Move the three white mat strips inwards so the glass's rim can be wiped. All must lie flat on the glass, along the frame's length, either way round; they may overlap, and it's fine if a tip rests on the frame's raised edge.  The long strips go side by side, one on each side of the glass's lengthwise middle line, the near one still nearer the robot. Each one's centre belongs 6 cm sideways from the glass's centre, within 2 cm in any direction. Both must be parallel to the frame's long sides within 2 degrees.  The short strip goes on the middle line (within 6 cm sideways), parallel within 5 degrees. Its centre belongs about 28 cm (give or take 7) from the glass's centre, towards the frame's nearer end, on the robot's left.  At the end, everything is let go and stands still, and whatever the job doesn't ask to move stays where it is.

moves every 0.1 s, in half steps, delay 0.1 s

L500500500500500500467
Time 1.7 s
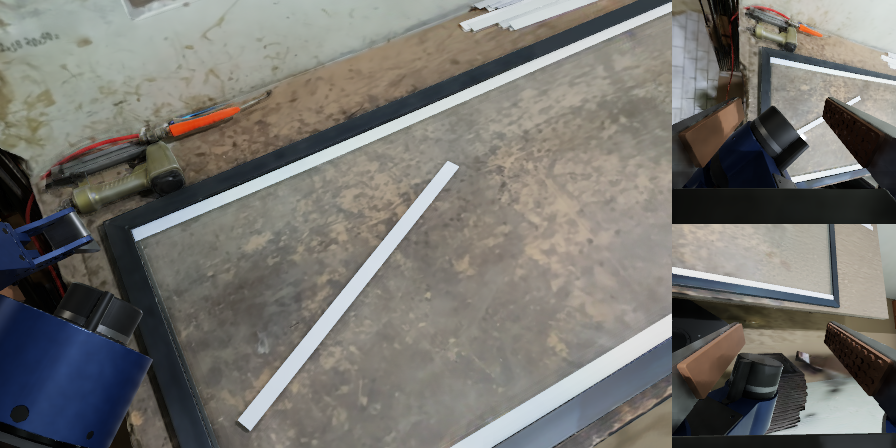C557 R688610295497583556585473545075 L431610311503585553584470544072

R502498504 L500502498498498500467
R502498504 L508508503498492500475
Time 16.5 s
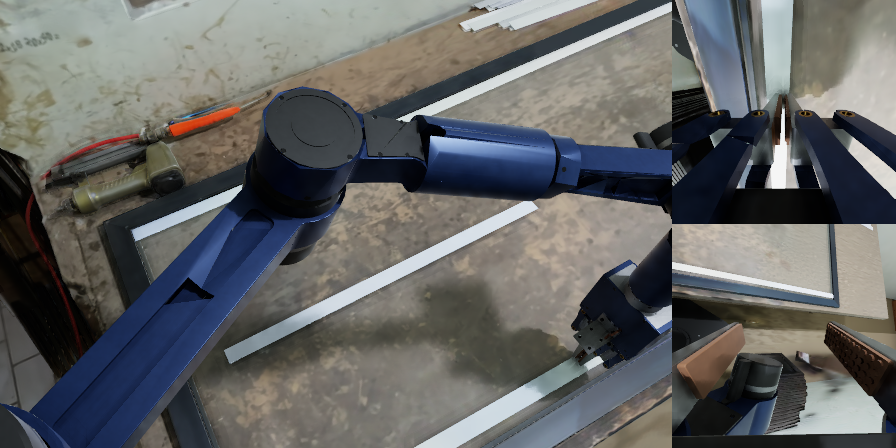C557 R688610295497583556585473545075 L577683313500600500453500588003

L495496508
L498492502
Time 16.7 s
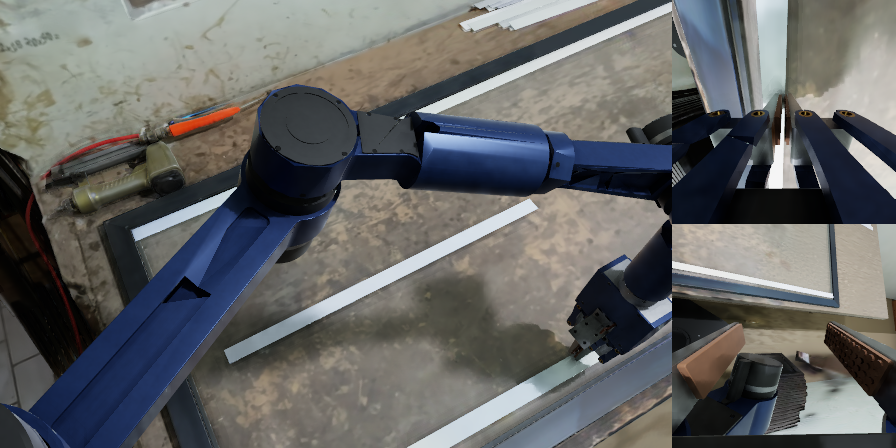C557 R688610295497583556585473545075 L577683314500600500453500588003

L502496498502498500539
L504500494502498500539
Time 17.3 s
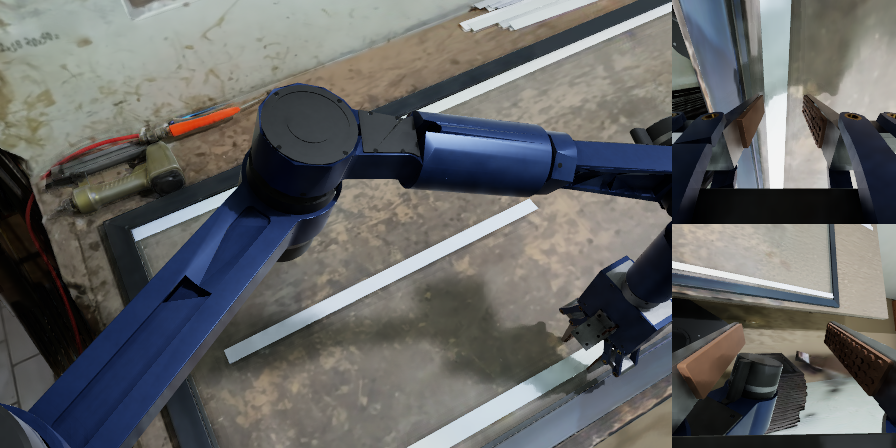C557 R688610295497583556585473545075 L577683313500600500452500588041

hold
L504506494502504500500
L507512487502506500500
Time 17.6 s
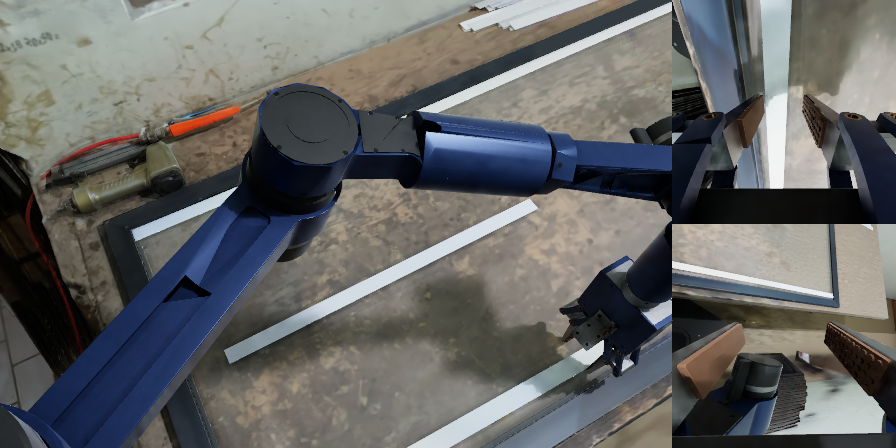C557 R688610295497583556585473545075 L578683313500600501453499588041

L503510490
L500506496
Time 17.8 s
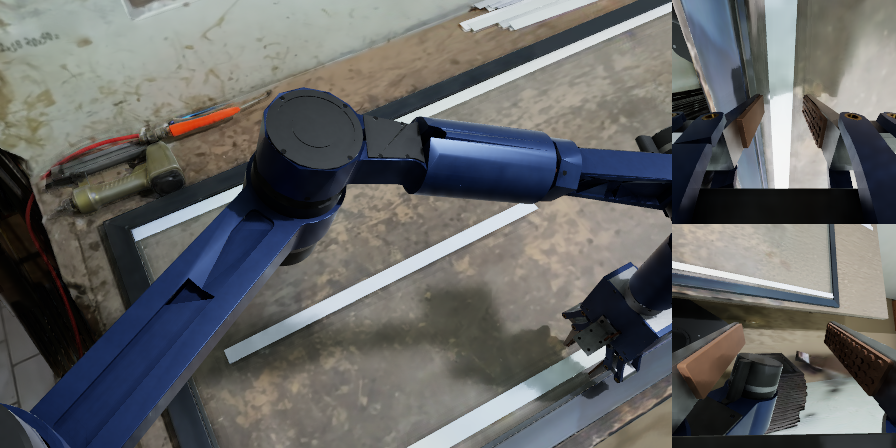C557 R688610295497583556585473545075 L578684312500600501455499589041

L500502500500500500495
L500500500500500500495
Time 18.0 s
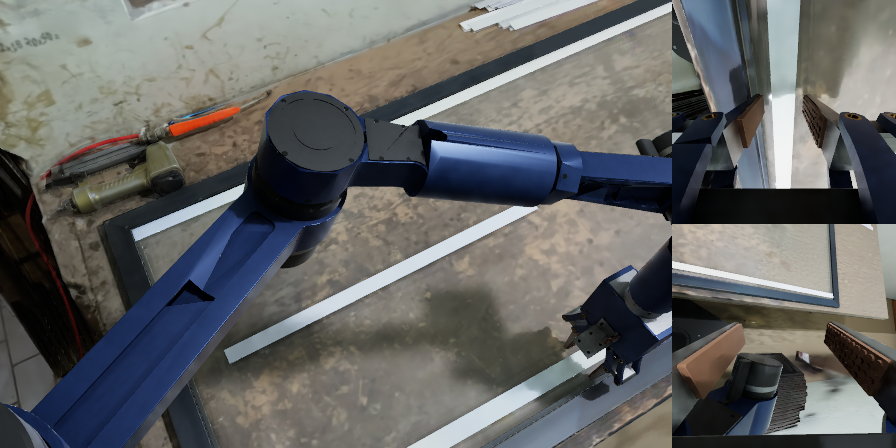C557 R688610295497583556585473545075 L578684312500600501455499589040

L500500500500500500493
L500500500500500500493
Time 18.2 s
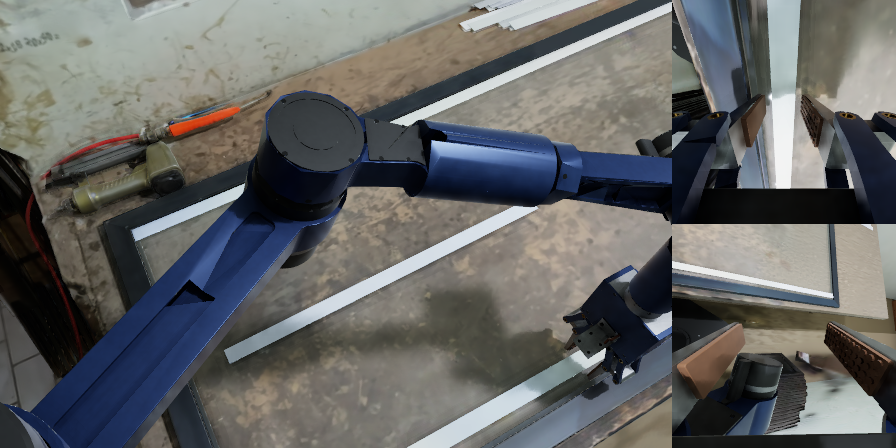C557 R688610295497583556585473545075 L578684311500600501455499589035

L500500500500500500493
L500502500500500500493
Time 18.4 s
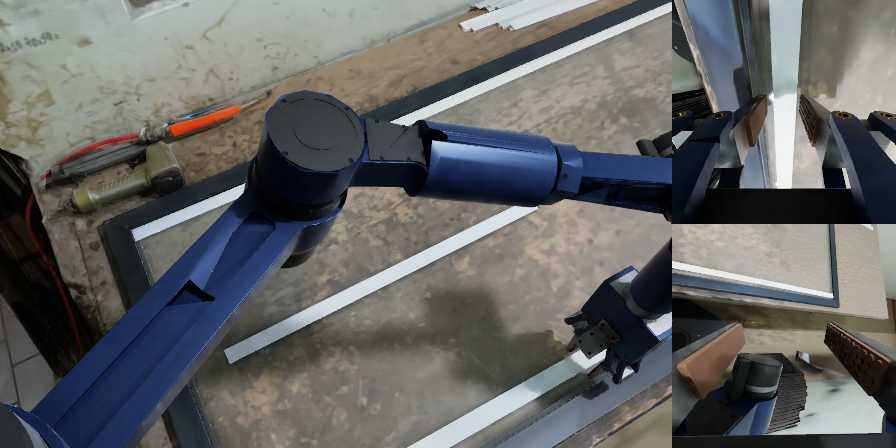C557 R688610295497583556585473545075 L578684311500600501455499589033

L500502500500500500493
L500500502500500500495
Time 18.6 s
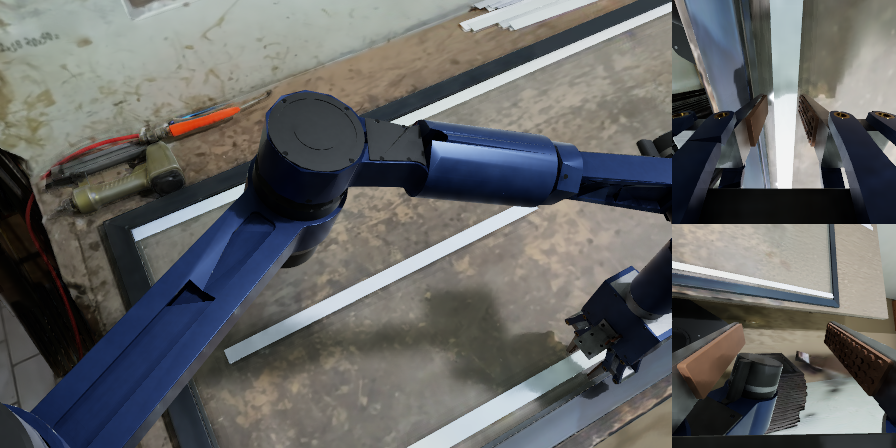C557 R688610295497583556585473545075 L578684311500600501455499589033

L500500502500500500495
L500498502500500500493
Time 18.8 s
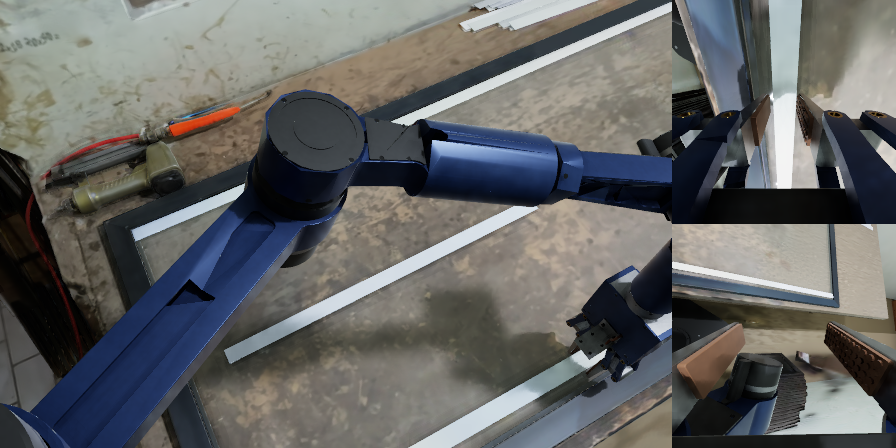C557 R688610295497583556585473545075 L578684311500600501455499589027

L500498500500500500495
L498500502500500500494
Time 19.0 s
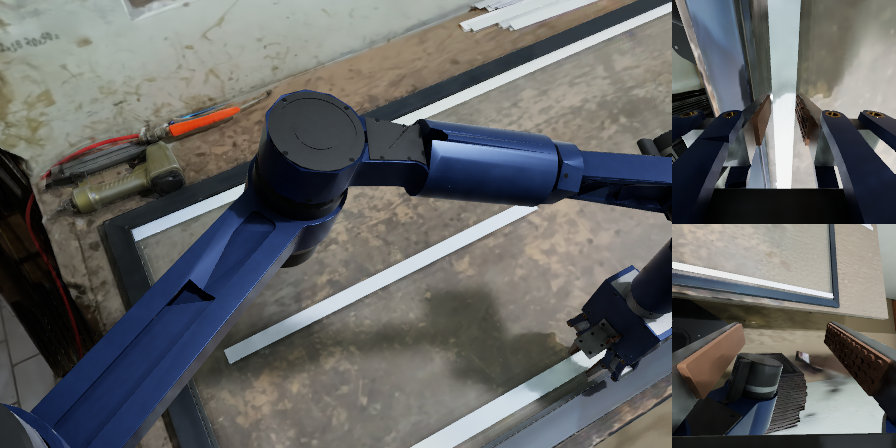C557 R688610295497583556585473545075 L578684312500600501455499589024

hold
hold
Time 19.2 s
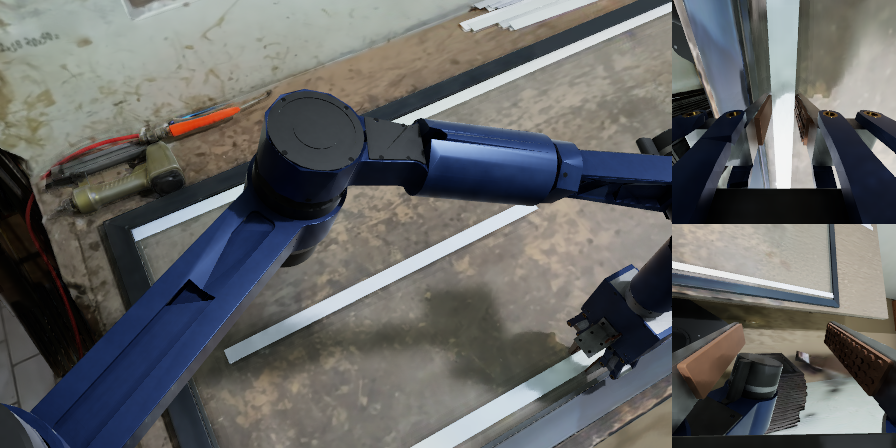C557 R688610295497583556585473545075 L578684312500600501455499589024

hold
L500500498500500500507
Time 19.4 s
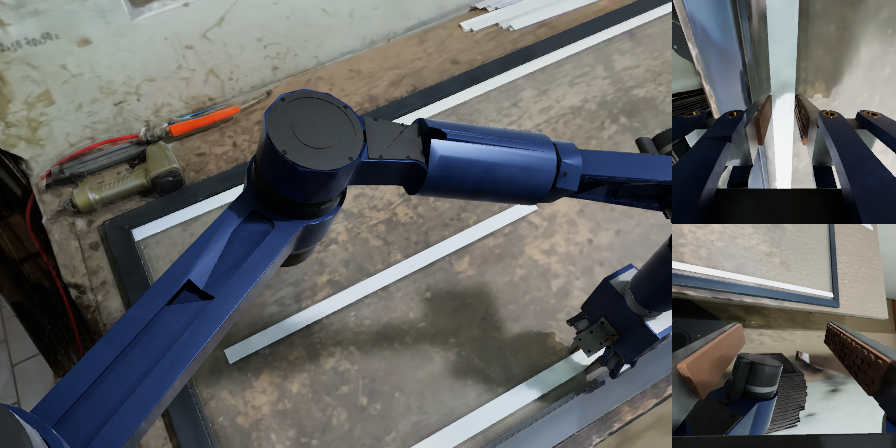C557 R688610295497583556585473545075 L578684312500600501455499589024

L500496498
L498492500
L495480508
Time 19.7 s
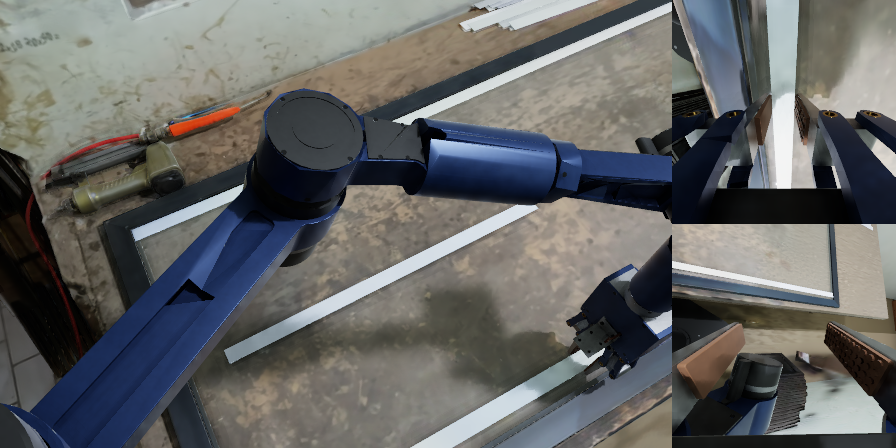C557 R688610295497583556585473545075 L578683312500600501455499589024

L491468515
L480462535
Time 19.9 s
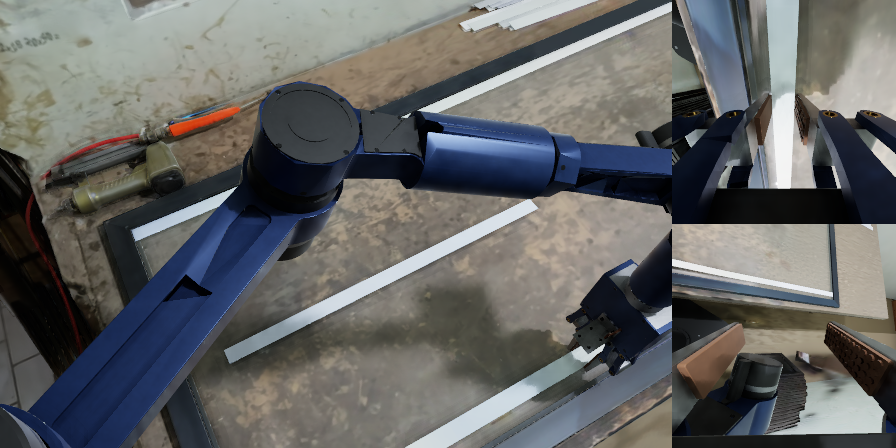C557 R688610295497583556585473545075 L577680313500600501455499589024

L472460554
L464470567
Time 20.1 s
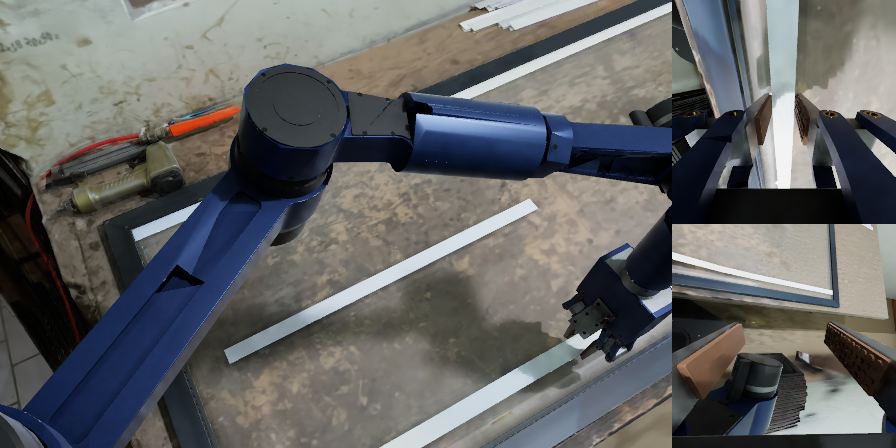C557 R688610295497583556585473545075 L573675320500600501455499589024

L463480573
L461490577
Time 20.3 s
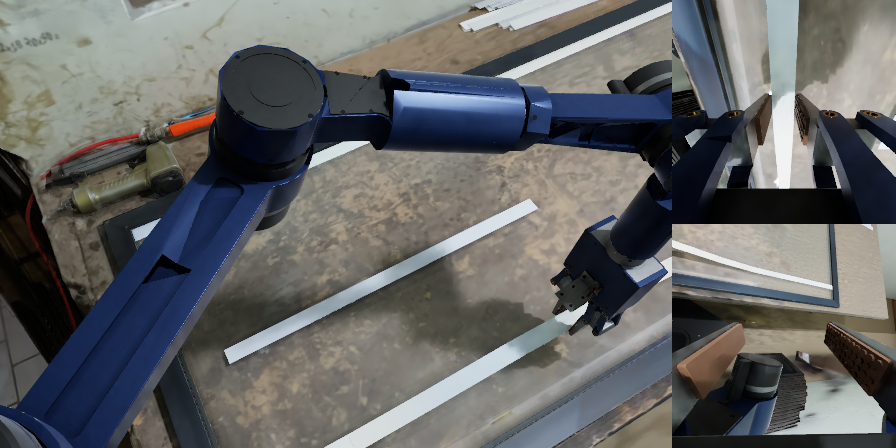C557 R688610295497583556585473545075 L570674326500600501455499590024

L459496575
L459506575
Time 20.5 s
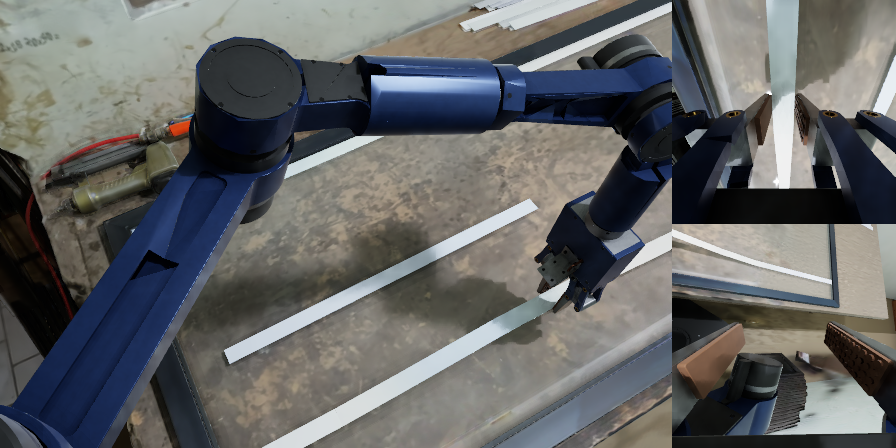C557 R688610295497583556585473545075 L565673336500600501455499590024

L459514575
L462526567
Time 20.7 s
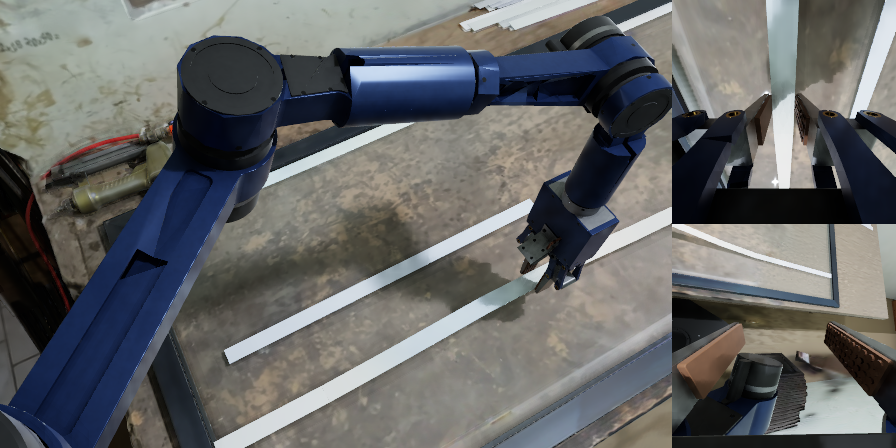C557 R688610295497583556585473545075 L562675341500600501455499590024

L468534560
L479536540498498500500
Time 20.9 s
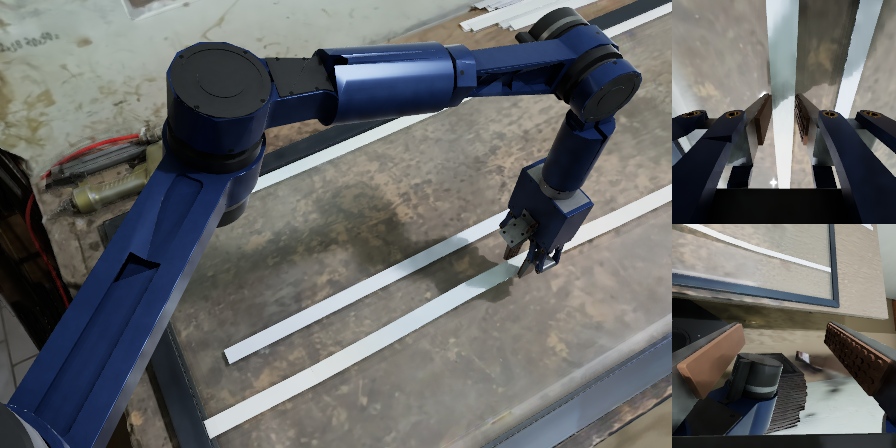C557 R688610295497583556585473545075 L558679349500600501455499589024

L487536521
L495524508
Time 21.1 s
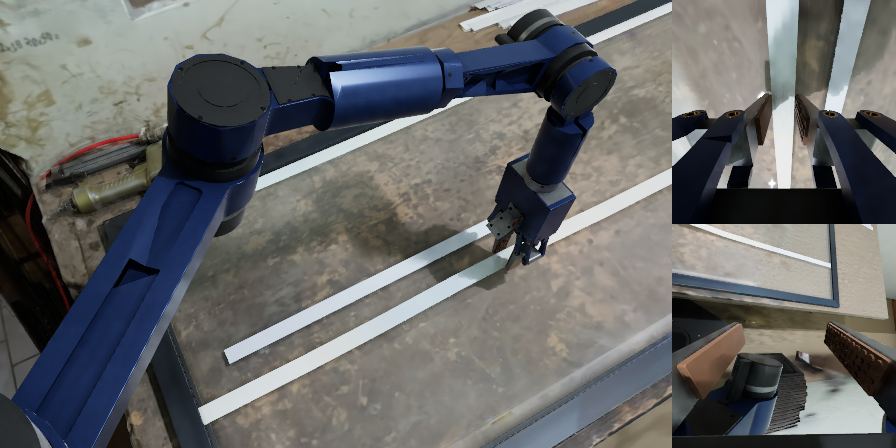C557 R688610295497583556585473545075 L557682351500600500454500589024

L498512500
L500504498
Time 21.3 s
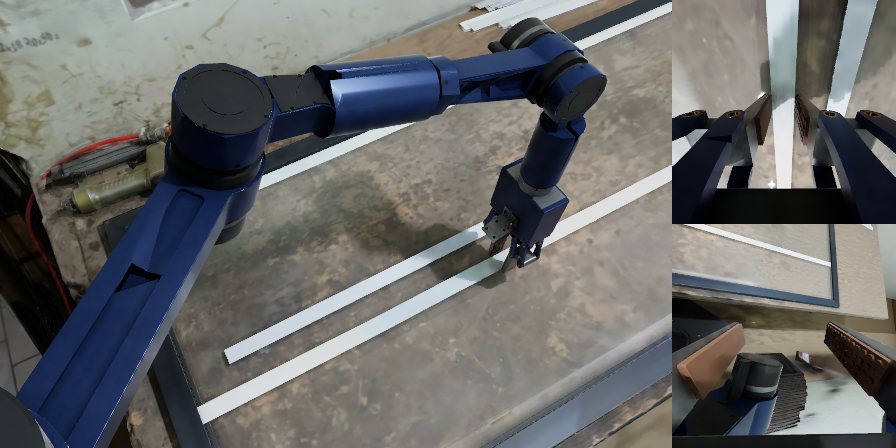C557 R688610295497583556585473545075 L557683351500600500454500589024

L500502500
hold
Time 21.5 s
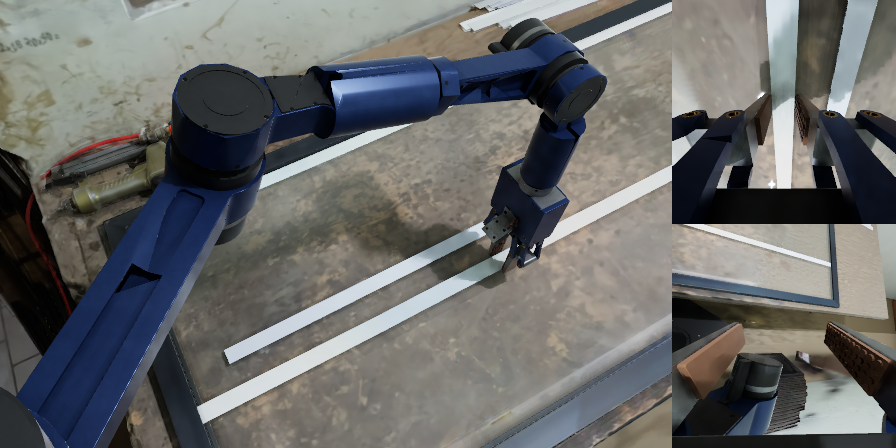C557 R688610295497583556585473545075 L557683351500600500454500589024

hold
L500500500500500500519
L500500500500500500519
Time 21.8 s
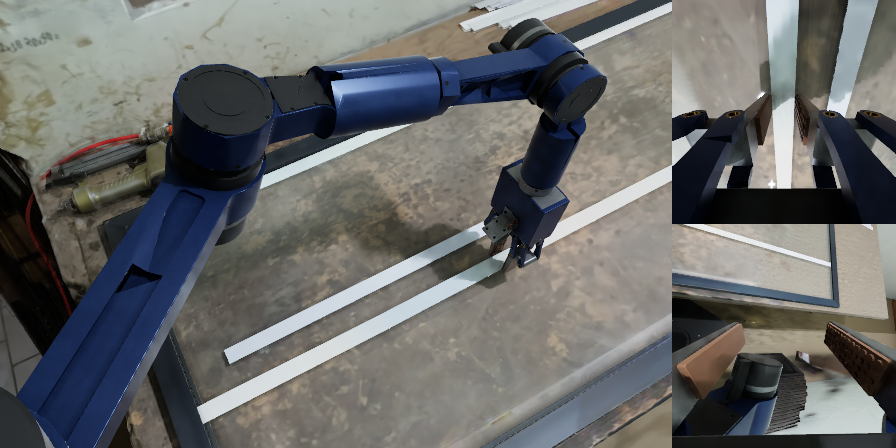C557 R688610295497583556585473545075 L557683351500600500454500589033

L500500500500500500514
hold
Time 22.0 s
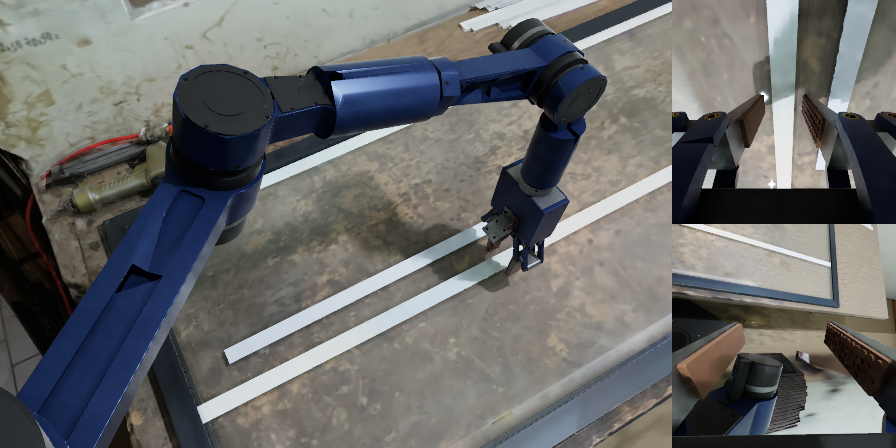C557 R688610295497583556585473545075 L557683351500600500454500589041

hold
hold
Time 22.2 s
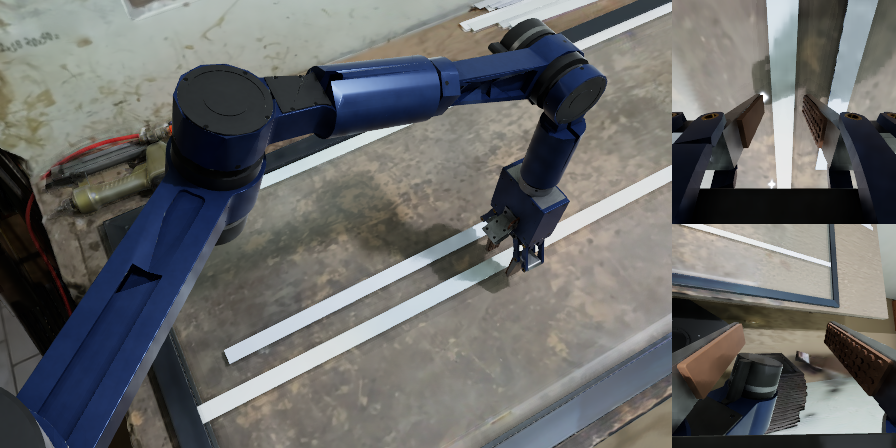C557 R688610295497583556585473545075 L557683351500600500454500589041

hold
L498494502
L494488502
L471478518500498500466
L448470534500498500466
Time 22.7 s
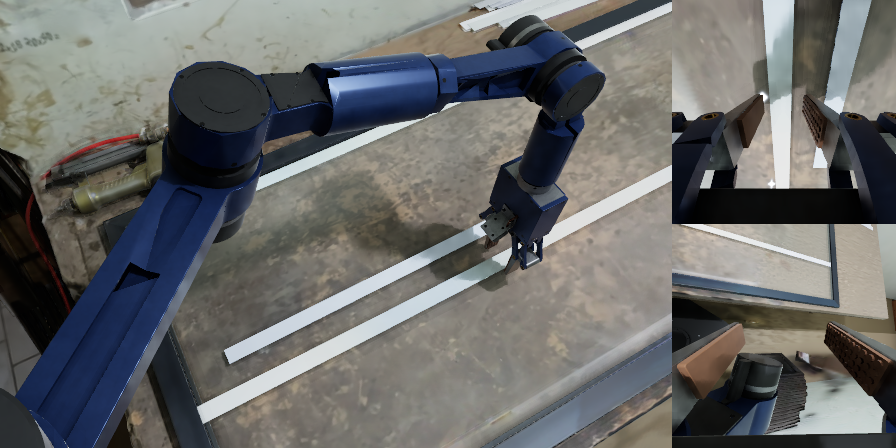C557 R688610295497583556585473545075 L553680353500600500454500589021

L423472553500498500477
L408478562
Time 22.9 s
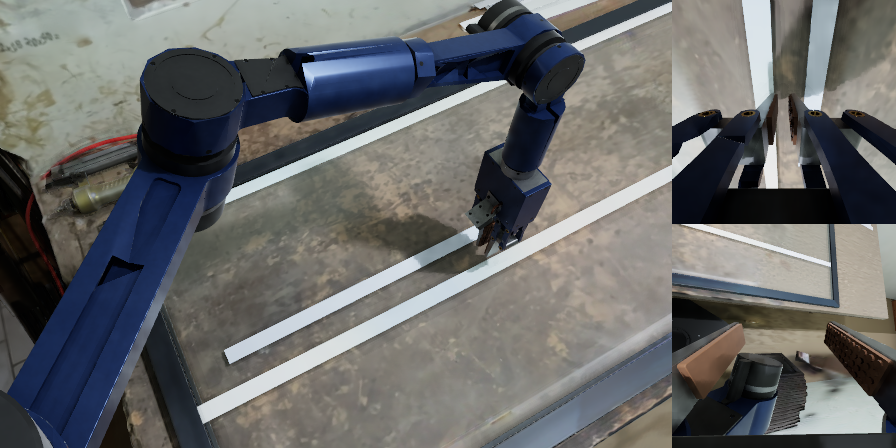C557 R688610295497583556585473545075 L544677359500600501454500589001

L400484567502498500506
L398488567502498500505
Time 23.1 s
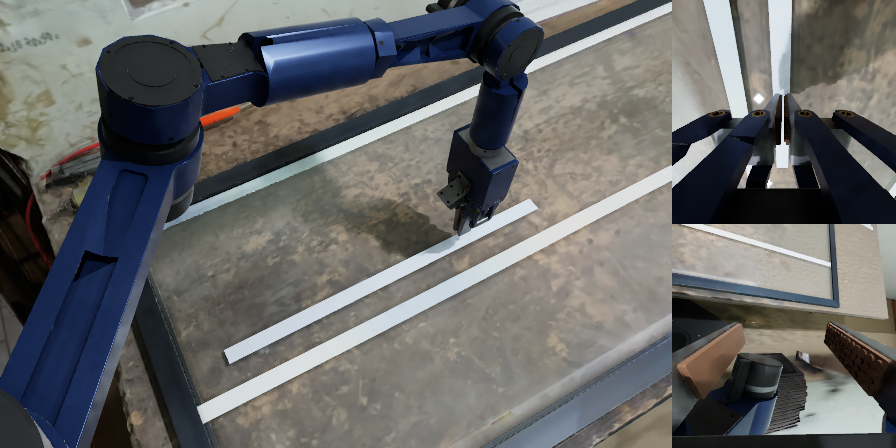C557 R688610295497583556585473545075 L537676364500600501454499589002

L398492565
L398494565
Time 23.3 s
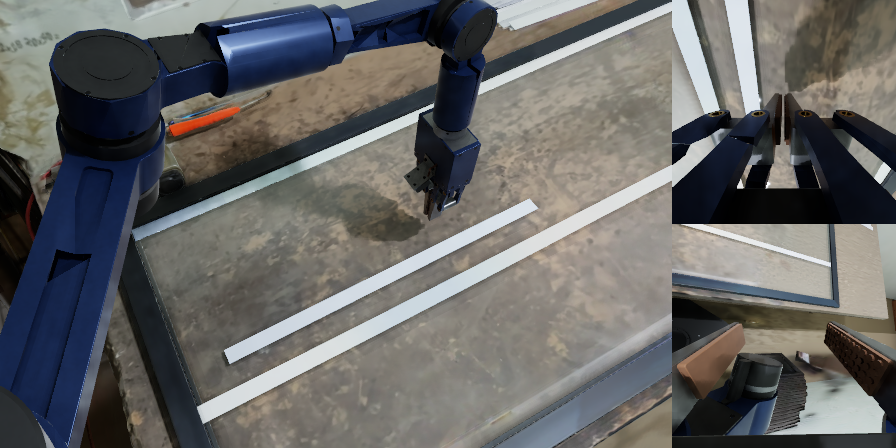C557 R688610295497583556585473545075 L526675371500600501454499589002

L398496565
L398498567
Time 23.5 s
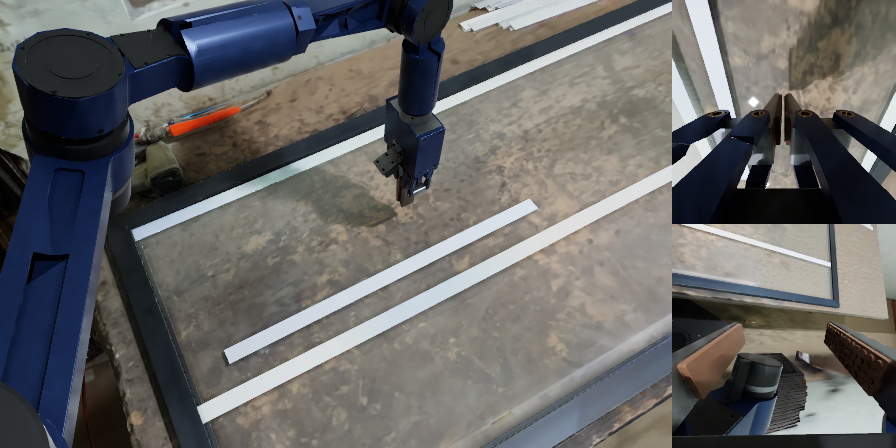C557 R688610295497583556585473545075 L513675380500600501454499589002

L398502565500496500500
L398504565
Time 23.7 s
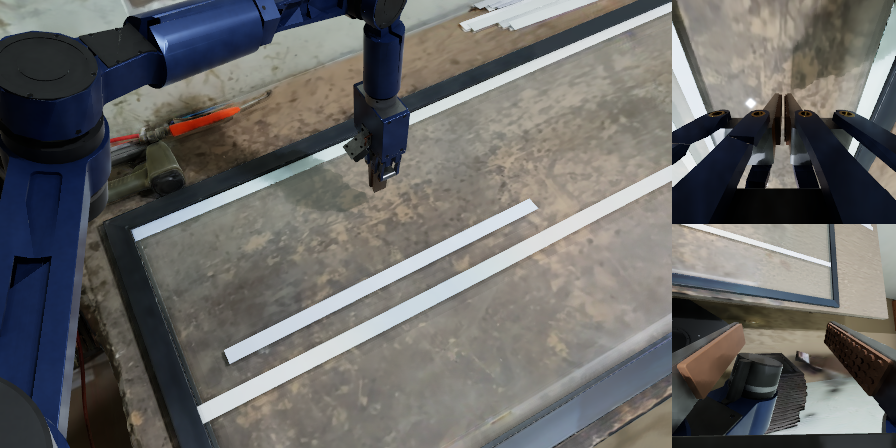C557 R688610295497583556585473545075 L502675387500600501454499589002

L400508565
L402512565
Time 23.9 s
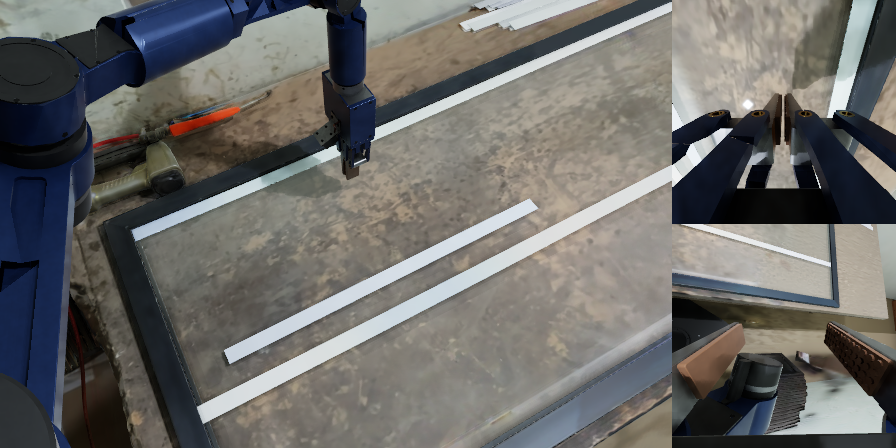C557 R688610295497583556585473545075 L492676394500600501454499589002

L417518552
L433520541
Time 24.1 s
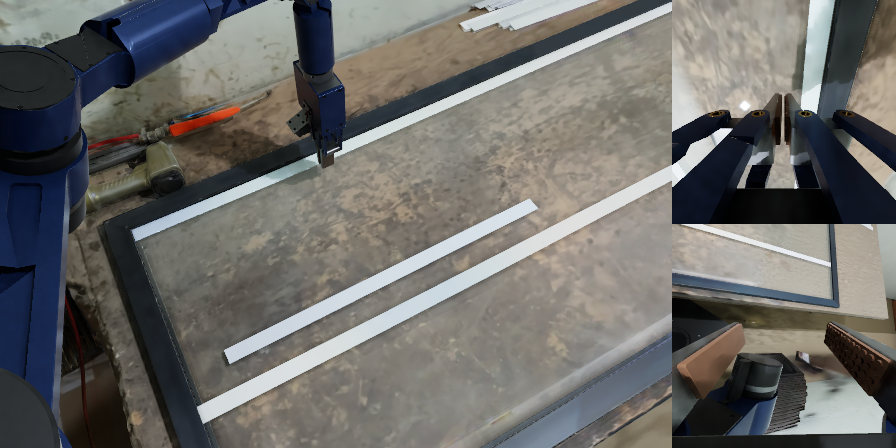C557 R688610295497583556585473545075 L483677399500600501453499588002

L463516523
L487514509
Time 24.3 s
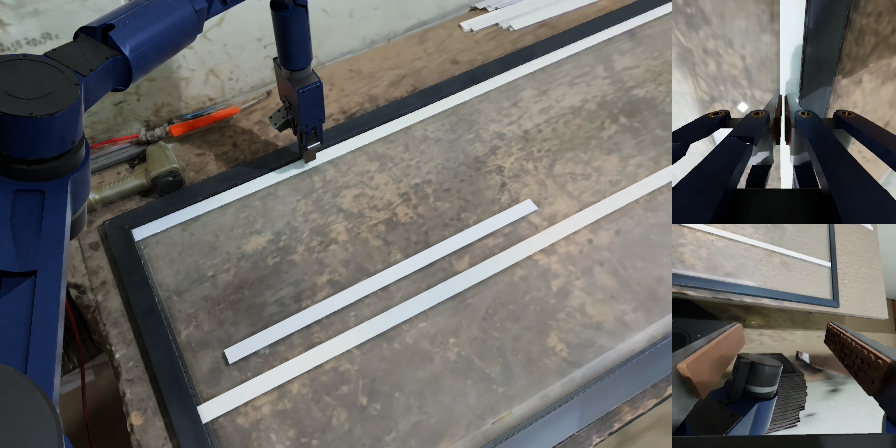C557 R688610295497583556585473545075 L480679401500600501453499588002

L498508502
hold
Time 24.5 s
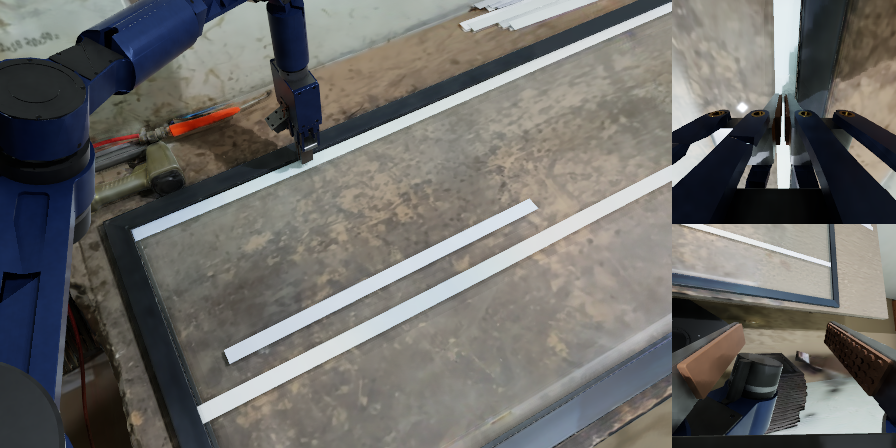C557 R688610295497583556585473545075 L480680401500600501453499588002

hold
hold
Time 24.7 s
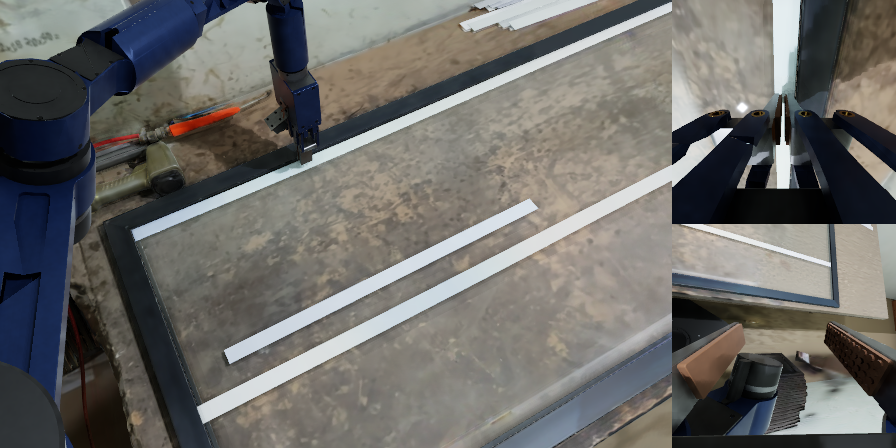C557 R688610295497583556585473545075 L480680401500600501453499588002

L500510500500498502500
L500522498
L500520498
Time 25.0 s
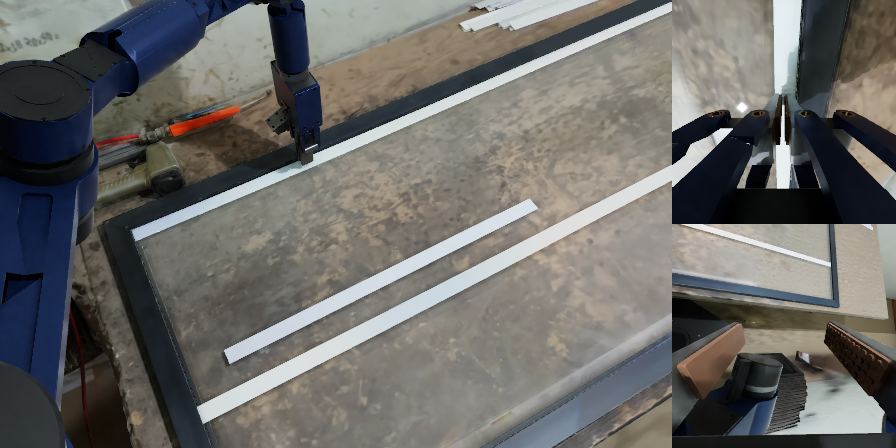C557 R688610295497583556585473545075 L481682401500600501452499588002

L500512498
L500506500
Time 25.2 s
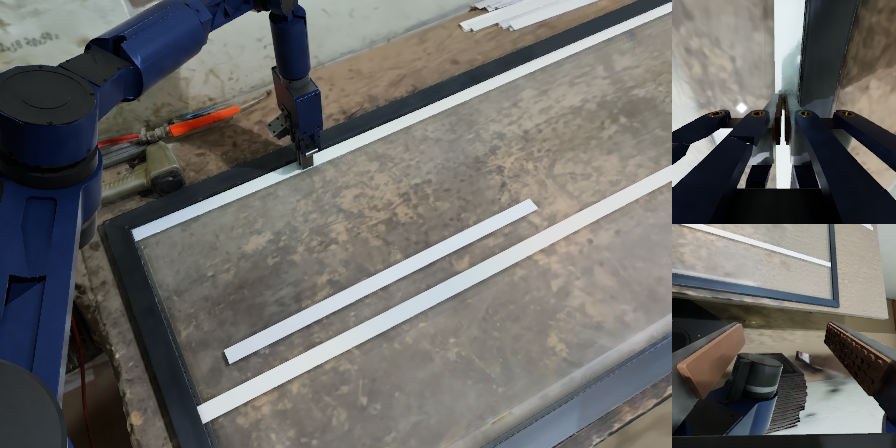C557 R688610295497583556585473545075 L480683401500600501452499588002

hold
hold
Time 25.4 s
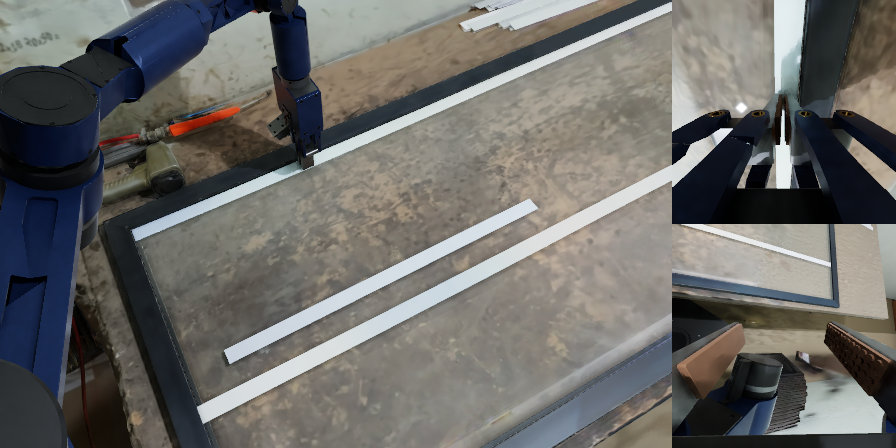C557 R688610295497583556585473545075 L480683401500600501452499588002

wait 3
L502502496
L503502492
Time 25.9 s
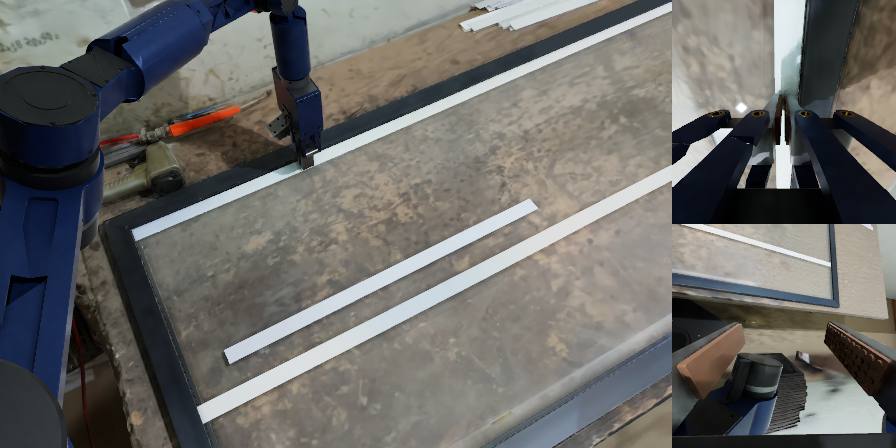C557 R688610295497583556585473545075 L480683401500600502452499588002

L505500488
L507500487
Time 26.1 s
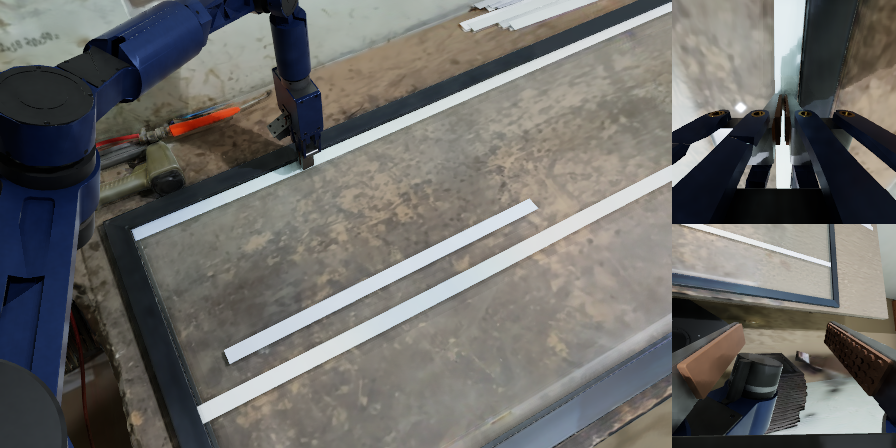C557 R688610295497583556585473545075 L481683400500600502452498588002

L507500485
L507500485
